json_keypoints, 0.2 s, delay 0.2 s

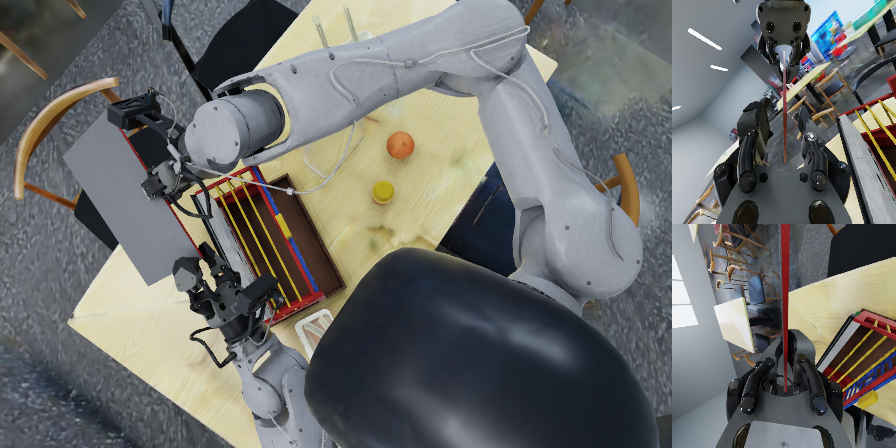R 537 23 377, 44 58 -68, -8 -73 -68, 5. L 427 61 350, 90 -35 27, -8 -73 -68, 36. Camera 196 -3 1179, 10 -13 -99, -80 -60 0
{"right": {"points": [483.8, -47.1, 459.1, 538.0, 32.0, 385.8, 535.9, 13.5, 368.7]}, "left": {"points": [319.3, 102.5, 317.9, 424.9, 40.3, 330.8, 429.6, 81.1, 368.6]}}

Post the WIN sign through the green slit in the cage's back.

{"right": {"points": [484.0, -47.1, 459.2, 537.9, 30.0, 384.0, 536.2, 15.4, 370.4]}, "left": {"points": [331.1, 97.7, 321.1, 436.7, 35.5, 334.0, 441.4, 76.5, 371.9]}}
